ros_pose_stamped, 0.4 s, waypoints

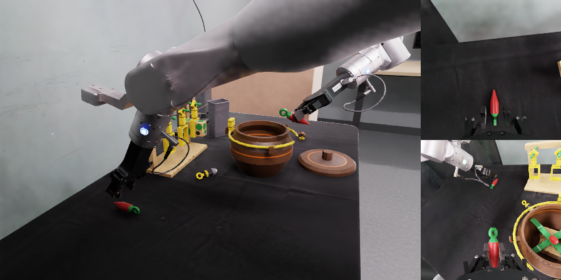R 382 66 177, 59 62 -51, 52 -78 -35, 16. L 664 302 59, 50 -3 -87, -5 -100 0, 30. Camera 275 695 364, 42 -83 -37, -90 -44 -2
right_pose: {position: {x: 0.3816, y: 0.0659, z: 0.1772}, orientation: {x: -0.853, y: -0.167, z: -0.404, w: 0.287}}
right_gripper: {position: 0.0162}
left_pose: {position: {x: 0.6644, y: 0.3020, z: 0.0592}, orientation: {x: 0.966, y: -0.024, z: 0.257, w: 0.007}}
left_gripper: {position: 0.0298}

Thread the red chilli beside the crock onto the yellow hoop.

right_pose: {position: {x: 0.3634, y: 0.0221, z: 0.1634}, orientation: {x: -0.803, y: -0.173, z: -0.440, w: 0.364}}
right_gripper: {position: 0.0000}
left_pose: {position: {x: 0.6644, y: 0.3020, z: 0.0593}, orientation: {x: 0.966, y: -0.023, z: 0.257, w: 0.007}}
left_gripper: {position: 0.0304}
